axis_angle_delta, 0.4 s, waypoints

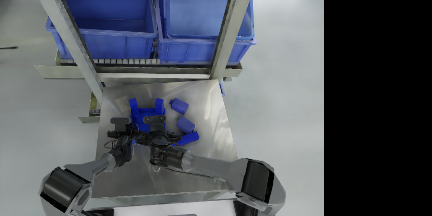R 301 42 92, 59 2 -81, -1 100 1, 61. L 377 167 29, 80 -6 -59, 7 100 0, 6. Camera -7 32 849, 49 -1 -87, -6 -100 -2

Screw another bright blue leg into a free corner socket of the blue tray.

right position: 1.5 -0.5 2.6; rotation: 0.01 -0.26 0.96 21.8; gripper: 6.2
left position: 0.0 0.0 0.0; gripper: 0.0
